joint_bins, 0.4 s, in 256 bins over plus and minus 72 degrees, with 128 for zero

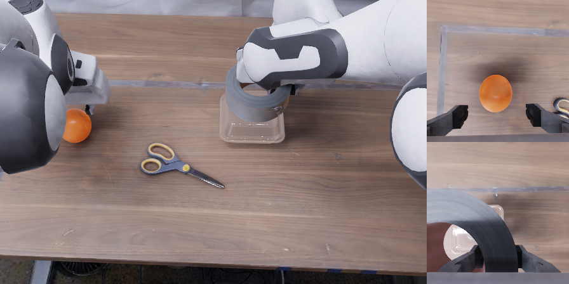R joints -6 32 19 -105 -14 135 65, 634 -122 145, 0 0 -100, 1 -100 0, 34. L joints -4 30 13 -115 -11 144 58, 597 343 103, 0 0 -100, 5 -100 0, 78. Camera 7 6 872, 56 2 -83, 3 -100 0

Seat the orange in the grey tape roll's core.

129 132 127 128 127 132 129 0 130 133 126 130 127 132 129 255
